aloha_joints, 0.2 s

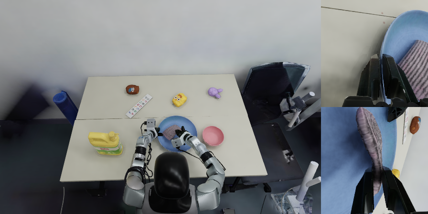R joints -53 -32 42 25 -42 -8 29, 401 -48 58, 62 49 -61, 50 35 79, 10. L joints -54 10 0 40 -33 43 0, 429 69 31, 69 -35 -64, -12 -92 37, 4. Camera -103 40 1098, 55 2 -84, 5 -100 1
[-0.942, 0.170, 0.001, 0.698, -0.580, 0.745, 0.005, 0.05, -0.920, -0.566, 0.729, 0.443, -0.738, -0.140, 0.498, 0.12]

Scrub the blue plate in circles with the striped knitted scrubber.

[-0.942, 0.170, 0.001, 0.698, -0.580, 0.745, 0.005, 0.00, -0.959, -0.584, 0.726, 0.570, -0.720, -0.232, 0.450, 0.00]
